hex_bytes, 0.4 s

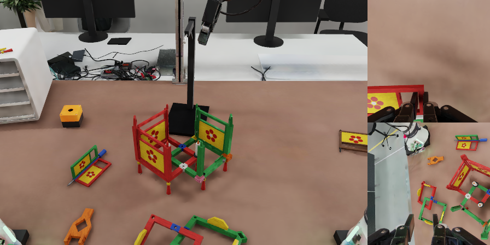R 54 310 792, -33 82 -48, 11 53 84, 28. L -818 679 702, -3 96 -28, 89 15 42, 8. Camera 817, 0 59 81, 100 -1 0

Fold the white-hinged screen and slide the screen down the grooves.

800800800800800800ACA7D09426218708CC7C5FF0
